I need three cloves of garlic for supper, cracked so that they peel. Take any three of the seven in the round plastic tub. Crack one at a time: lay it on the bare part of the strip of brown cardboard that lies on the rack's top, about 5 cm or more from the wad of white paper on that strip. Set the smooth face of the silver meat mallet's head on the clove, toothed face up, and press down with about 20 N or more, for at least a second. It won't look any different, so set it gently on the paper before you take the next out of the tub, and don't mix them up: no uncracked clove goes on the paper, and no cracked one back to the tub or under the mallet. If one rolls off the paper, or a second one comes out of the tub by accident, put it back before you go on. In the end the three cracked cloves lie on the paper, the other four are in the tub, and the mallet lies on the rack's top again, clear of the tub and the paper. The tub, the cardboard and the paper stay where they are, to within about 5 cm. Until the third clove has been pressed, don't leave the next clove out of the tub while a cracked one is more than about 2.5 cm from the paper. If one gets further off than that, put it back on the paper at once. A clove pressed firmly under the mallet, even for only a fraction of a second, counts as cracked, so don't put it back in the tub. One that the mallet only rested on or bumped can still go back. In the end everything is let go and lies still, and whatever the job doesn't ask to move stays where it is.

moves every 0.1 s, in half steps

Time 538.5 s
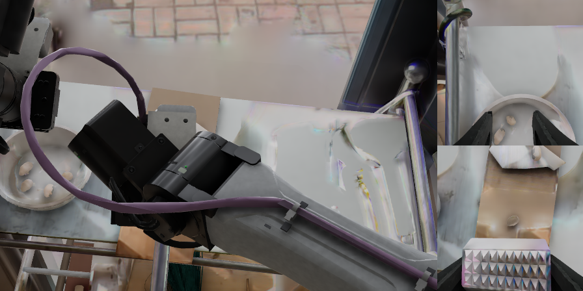C556 R498663341492583555600506505060 L457659368506587550600498490031

R498546567491500491490
R499568549486496488490
R499568518484494488490
R494560501484492490490
R493546495487492494490
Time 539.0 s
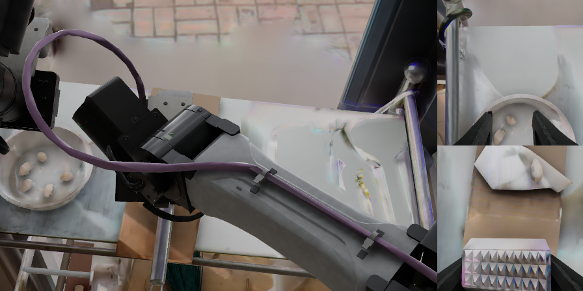C556 R498671351499585552600500502060 L457659368506587550600498490031

R493538495489494496490
R493532495491494497490
R495528495492496499490
R502558475479494493490
R512592458465492485490
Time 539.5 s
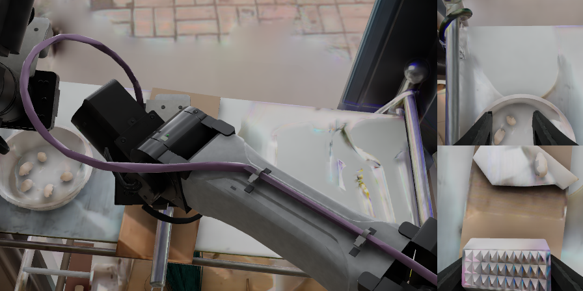C556 R498673351499586550600499503060 L457659368506587550600498490031

R531638424446490476490
R549676395430490466490
R566706364412492457490
R585736333395492449490
R586734335395492449490
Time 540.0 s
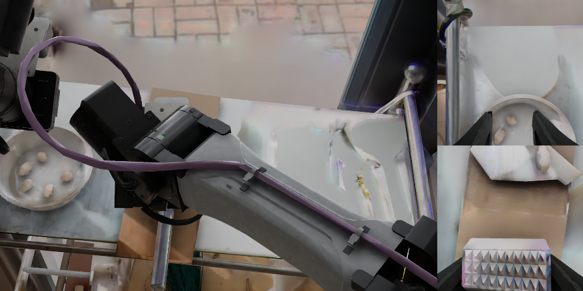C556 R498674351500587549600498503060 L457659368506587550600499490031

R584728337400492453490
R582718338400492455490
R582716338400492455490
R582720338400492455490
R582716338400492455490
R582716338400492455490
R582716338400492455490
R582716338400492455490
R582714338402492454490
R582714338402492454490
R582716338402492454490
R584718337400492455490
R584718337400492455490
R584718337400492455490
R582720338400492455490
R558664380424492467490
R532606420451492481490
R514534459477494495490
R495462497504496512490
R497452494506496511490
R499446492506496513490
R503418493513496518490
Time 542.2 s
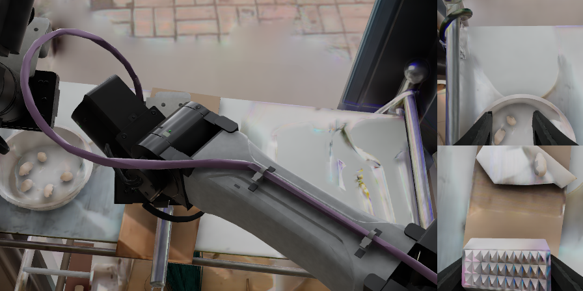C556 R498669350497586550600501504060 L457659368506587550600499490031

R507396495518496522490
R553398514515496518490 L513500494500504500500
R595408536510496513490 L524500488500510500500
R641450559500496502490 L559500475502522500500
R661486570493496495490 L591500460502532500500
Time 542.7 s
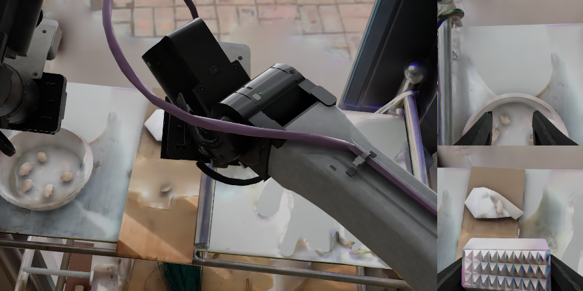C556 R515652357493582557600508500060 L461660366508587549599499486031

R656514565486490490490 L632500439502548502500
R642522557482484491490 L656496425502558502500
R616520543485480492490 L666494422502564500500
R597520536485480492490 L666498422502566500500
R550526523485480496490 L617536443492548503500
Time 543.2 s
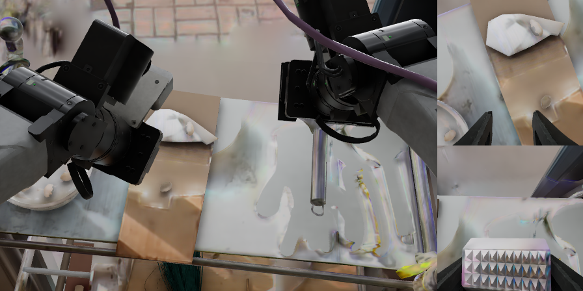C556 R547654370501586551600500497060 L492662352522587543588502452031

R517532516486480498490 L574572468485532506500
R489536506488482502490 L533586491481516509500
R482534499490486504490 L506582499483508509500
R484522498493490505490 L502550498488504504500
R484518498495490505490 L502524498494504501500
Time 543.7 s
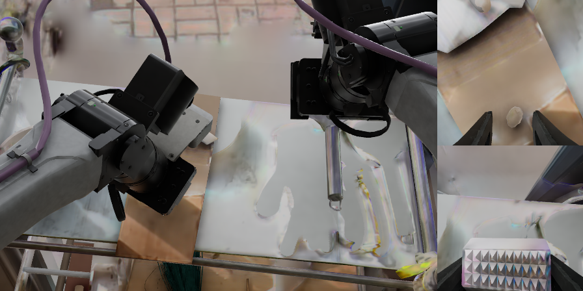C556 R549656371500588548600498502060 L499676350520592533583502444031

R486518498495492505490 L502512498
R486518498495492505490 L502510498
R488518498495494505490 L502508498
R492516499496496503490 L502506498
R494512501 L502506498
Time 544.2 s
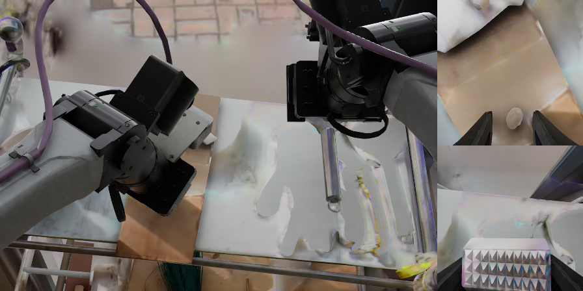C556 R547657371497589546600501505060 L499677350520592532582502443031

R498508500 L502506498
R500506500 L500506500
L500504500
hold
R500496502
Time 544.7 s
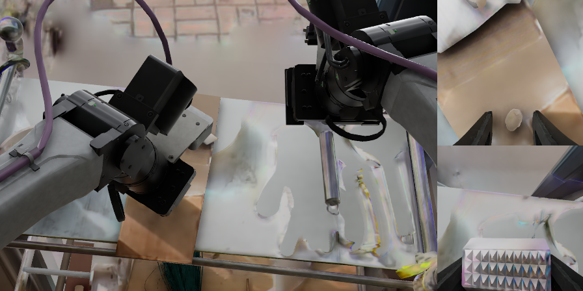C556 R547658371497589546600501506060 L499677350521593531582501443031

R500496502
R500496502
R502496502
R502496502
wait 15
L500500500500500500476
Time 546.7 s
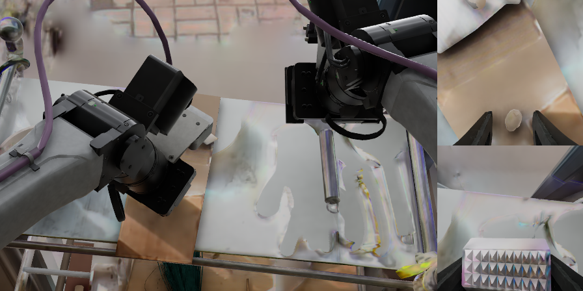C556 R547658371497589546600501506060 L499677350521593531582501443025

L500500500500500500476
L500500500500500500488
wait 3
L500488498502500500500
L500476498504500497500
L498442498511500492500
L497408496516500487500
L493376533528484482500
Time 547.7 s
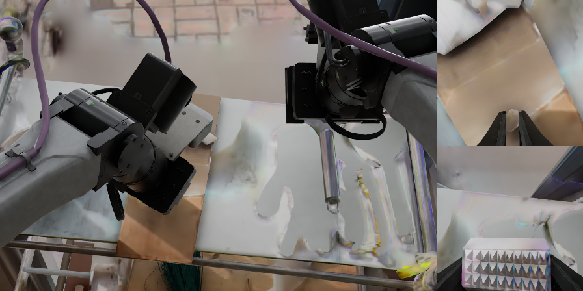C556 R547658371497589546600501506060 L499674350523592533582501443009

L489354571537466476500
L482382620537446476500
L475420654533430479500
L480496631517440489500
L481570588500456500500
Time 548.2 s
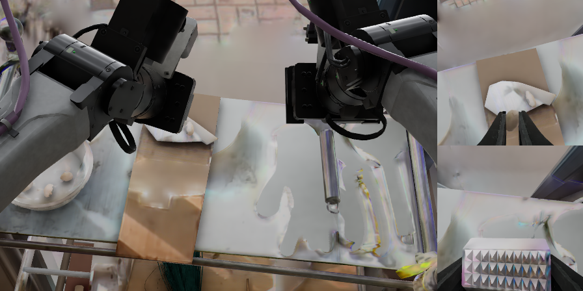C556 R547658371497589546600501506060 L498659372521580556594499467009

L485588535489474506500
L490558516493484505500
L494520511498490502500
L494506511500492502500
L496500511502494502500
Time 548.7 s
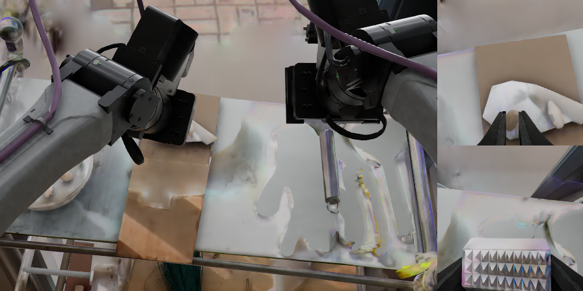C556 R547658371497589546600501506060 L497671374514584552596500473009

L495500509502494502500
L495496507502494502500
L495494507
L495494507
L495494505
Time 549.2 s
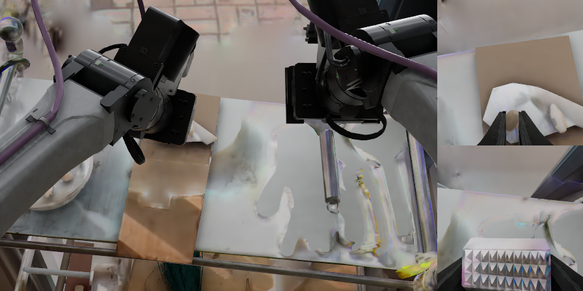C556 R547658371497589546600501506060 L497672375514584552597500474009

L495494505
L496496503
L498496502
hold
hold
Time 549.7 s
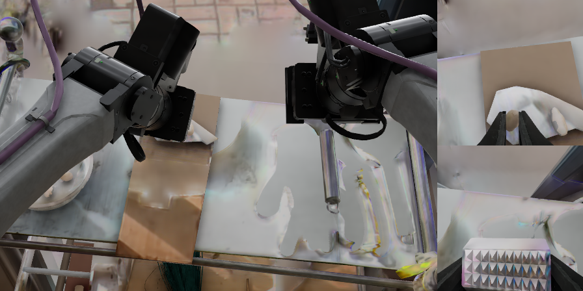C556 R547658371497589546600501506060 L497671375512584553597501476009

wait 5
L500506500
L500512500498500500500
L500512500
L500514500
L500510500
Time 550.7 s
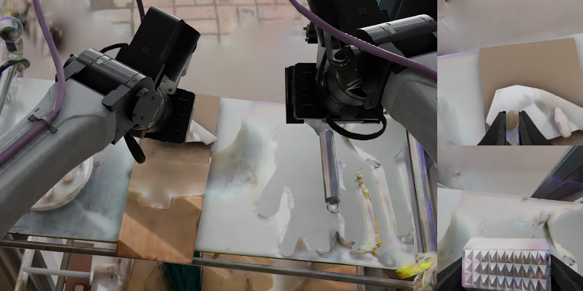C556 R547658371497589546600501506060 L497672375512585552597501476009

L500506500
L500504500498500500511
L500506500498500500511
L500504500498500500508
hold
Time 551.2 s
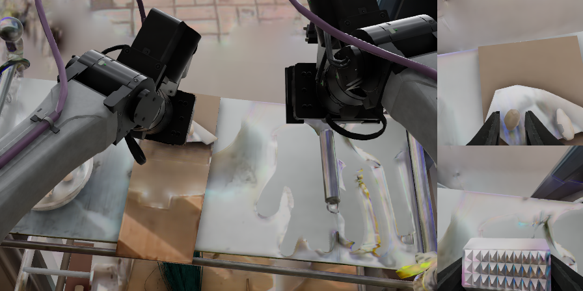C556 R547658371497589546600501506060 L497673375511585552597502476019

hold
L500496500
L500484498504500497500
L500474498505500495500
L495440493509500493500
L492406489515500490500
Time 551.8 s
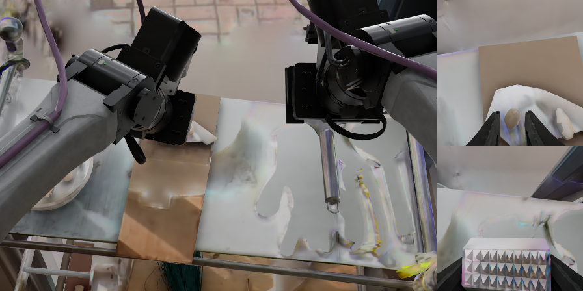C556 R547658371497589546600501506060 L497672375511585552597501476019

L453392461512494488500
L415384432506488487500
L376408406496482488500
L363432400490478489500
L362474394481478495500
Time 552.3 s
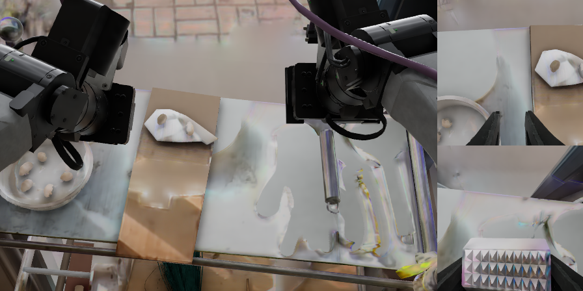C556 R547658371497589546600501506060 L476658362509585552599497487019

L369504389473480498500
L410544415468488501500
L444570438466494503500
L482568464474500502500
L498566474478502501500
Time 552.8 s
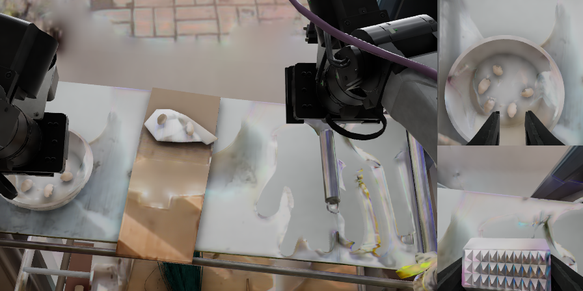C556 R547658371497589546600501506060 L460663352503592540600498497019

L503548479484502500500
L503532481488502500500
L502516484492502499500
L502514484494502499500
L502512484494502499500
L502512486494502499500
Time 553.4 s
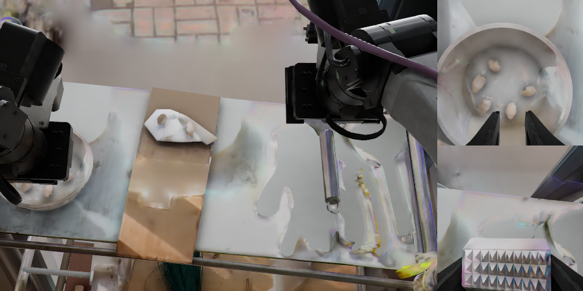C556 R547658371497589546600501506060 L461668351503594535600498497019

L502512486
L500508490
L501504492
hold
hold
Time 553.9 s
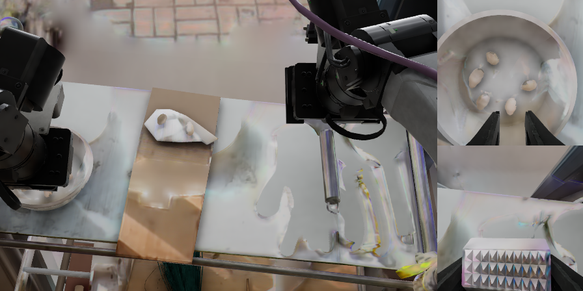C556 R547658371497589546600501506060 L461670350503595533600498497019

hold
hold
hold
hold
hold
L500496500
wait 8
L500504500498496500500
L500512498496492501500
L499528496492488503500
L499544496488486504500
L500552498487488506500
L498560498485492508500
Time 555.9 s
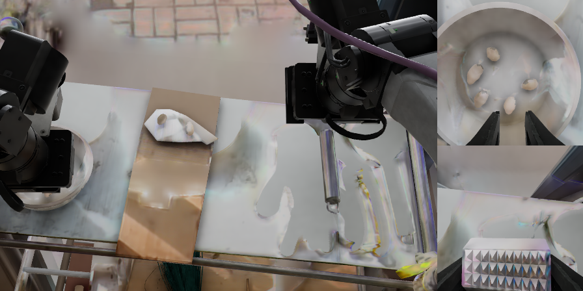C556 R547658371497589546600501506060 L461671349503595531600497501019

L498558498485496508500
L496552499489496508500
L496540501491498507500
L498534500493498507500
L498530502495498505500
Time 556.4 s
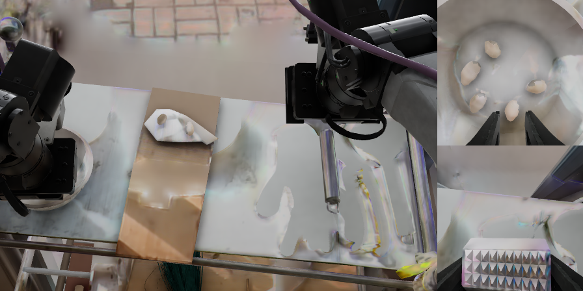C556 R547658371497589546600501506060 L461676349501596527600498503019

L498526502495498505500
L498526502495498505500
L499526504495498505500
L499522504497498505500
L499512504
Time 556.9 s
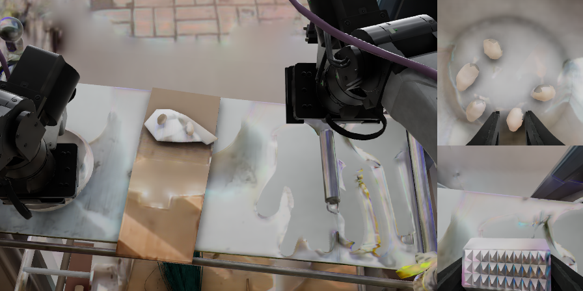C556 R547658371497589546600501506060 L460680349499597524600501503019

hold
L501496504
L503496504
L503496504
L502496502
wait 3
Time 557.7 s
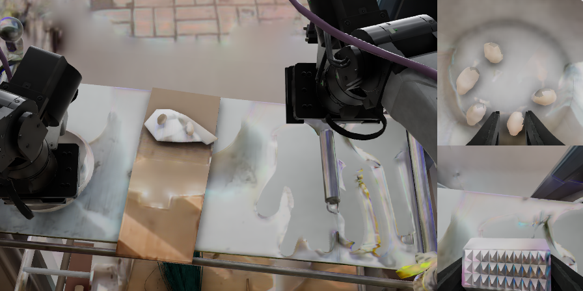C556 R547658371497589546600501506060 L461680349498597524600501504019

L500498500500500500488
L500498500500500500488
L500498500500500500494
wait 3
L500484500504500497500
L500472500508500497500
L500436498515500494500
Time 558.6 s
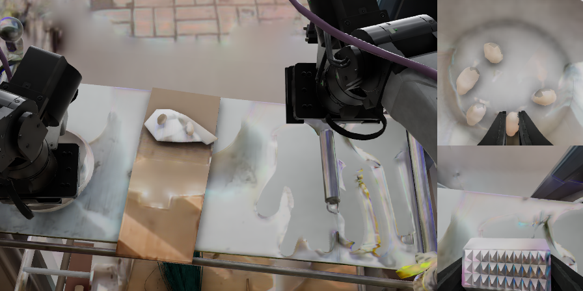C556 R547658371497589546600501506060 L461679349498597525600501504009

L497398496525500490500
L523360494536510486500
L549344492544520485500
L607388496537540490500
L651434505530558495500
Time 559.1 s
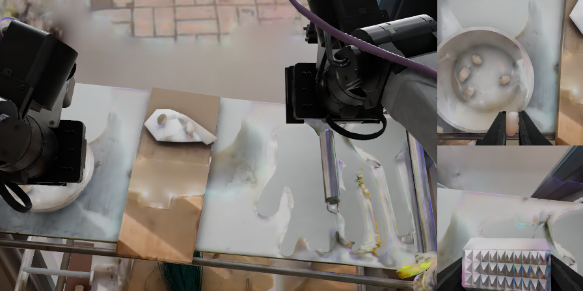C556 R547658371497589546600501506060 L467659347507590542600494496009

L674482513521568503500
L679516519515570506500
L629564521502552510500
L582594518492536511500
L539588514487520510500
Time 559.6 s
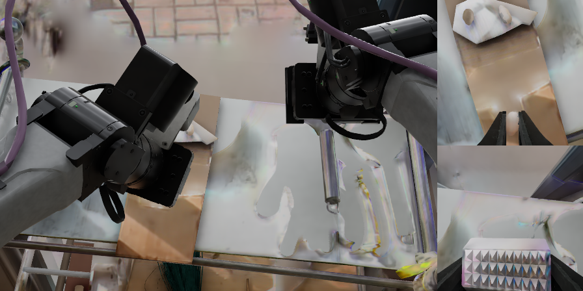C556 R547658371497589546600501506060 L498666347518590540591500460009

L517568516489512508500
L512540514494508503500
L512522512498508500500
L510510511500506498500
L509506509499506496500
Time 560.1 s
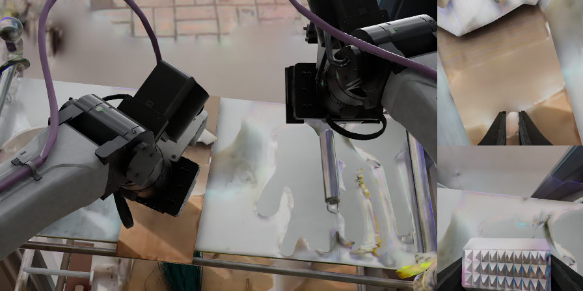C556 R547658371497589546600501506060 L499674348515592536591502458009

L507504509499506496500
L507502509501506496500
L507502509501506496500
L507502509501506496500
L505504507
L503504506
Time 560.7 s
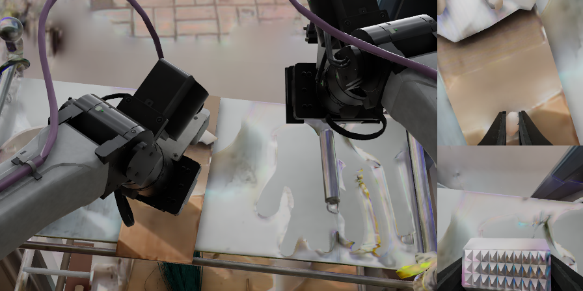C556 R547658371497589546600501506060 L500674349517592536590501456009

L501504504
hold
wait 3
L500510498496498503500
L498520498495498505500
L498520498495498505500
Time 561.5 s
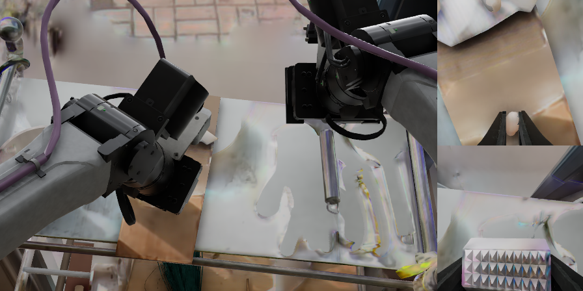C556 R547658371497589546600501506060 L500676350517592535589501455009

L497514496
L497504494498498502523
L497498494498498500523
L497500494498498500514
L497500494
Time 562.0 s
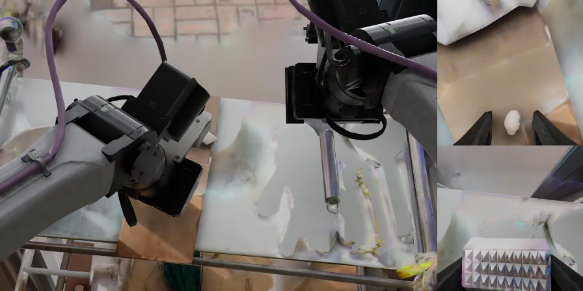C556 R547658371497589546600501506060 L500677350517592534589501455031

L497500494
L497500494
L497488494500500500500
L497476494504500497500
L497442494509500493500
L497410494516500487500
R489500492 L465380507522492484500
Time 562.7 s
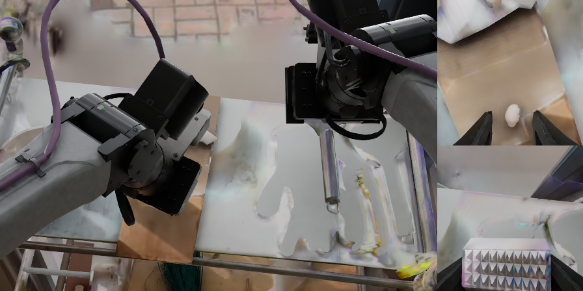C556 R547658371497589546600501506060 L500673349518592536589500455031

R479498485500500502490 L432362521528484482500
R454496467503500504490 L383396540520470487500
R429494448505500505490 L350442554513462494500
R397488421509502509490 L341478559506460497500
R376474408514504514490 L347496556502462500500
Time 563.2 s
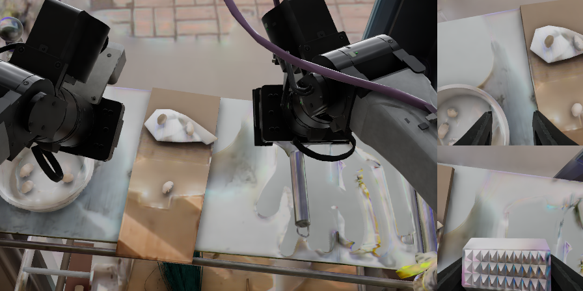C556 R534661362495589545600501509060 L475658360514586548597498475031

R366462403519506517490 L374492548504468499500
R364462406521510517490 L397492540504474499500
R371470411519514517490 L438500528502484500500
R379480411517516516490 L467508521500490500500
R411510437509516507490 L492508513
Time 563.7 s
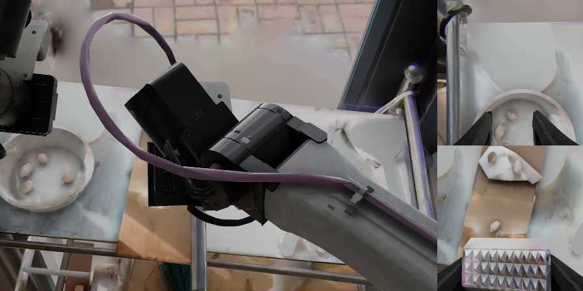C556 R504656341486584552599509513060 L457659366507587549599498490031

R440538463504516499490 L500506510
R473550494501516494490 L501500508
R496554511498516490490 L501496508
R504532514501512492490 L501496508
R506510511503508495490 L501496508
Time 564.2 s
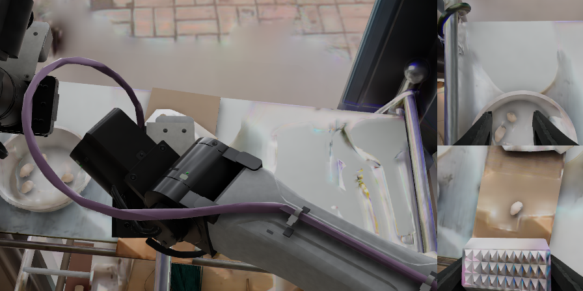C556 R498665337491586550599506508060 L457660366506587549599498490031

R505498509506506497490 L501498508
R505496507506506499490 L501498506
R505496507506504499490 L501498504
R505496507504504499490
R503498506
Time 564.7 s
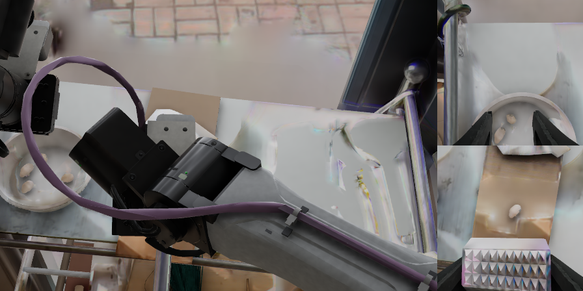C556 R498664338492585552600506507060 L457660367507587549600498490031

R503498504
hold
hold
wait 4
R499504508
R499506518500500498490
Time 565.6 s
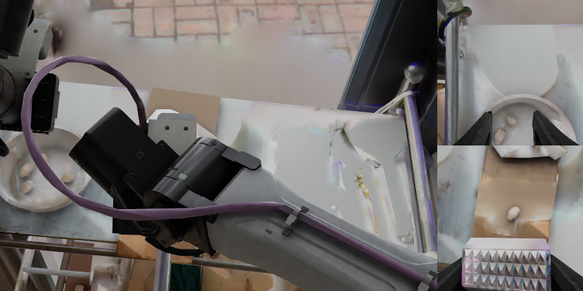C556 R498664338492585553600506506060 L457659367506587550600498491031

R501514544497500496490
R503522568
R506540568493500491490
R508552549488498490490
R499552520488496490490
